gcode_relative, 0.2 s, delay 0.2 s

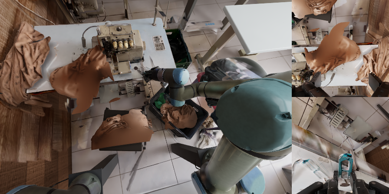R 603 -43 17, 51 43 -74, -65 76 0, 24. L 373 412 436, 49 0 -87, 0 100 0, 88. Camera 229 64 702, 29 -12 -95, -15 -99 8

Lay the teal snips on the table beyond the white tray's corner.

T1 G91 G1 X0.1 Y0.0 Z20.7 A0.0 B0.0 C0.0 S0.4
